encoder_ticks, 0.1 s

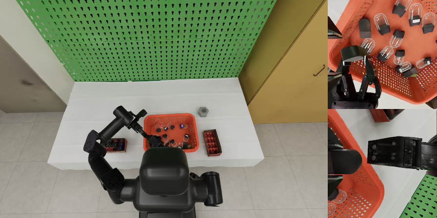R joints 0 -1 48 -124 28 69 19, 396 109 164, 63 50 -59, 72 -65 22, 38. L joints -65 44 -63 -95 49 89 -57, 413 160 212, -27 -52 -81, -66 -51 55, 53. Camera -89 -21 1403, 53 3 -85, 1 -100 -2
2045,2042,2598,637,2363,2830,2261,38,1307,2553,1333,966,2606,3063,1401,53

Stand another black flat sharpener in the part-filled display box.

2052,2044,2601,631,2342,2822,2224,0,1320,2550,1341,966,2619,3064,1422,55
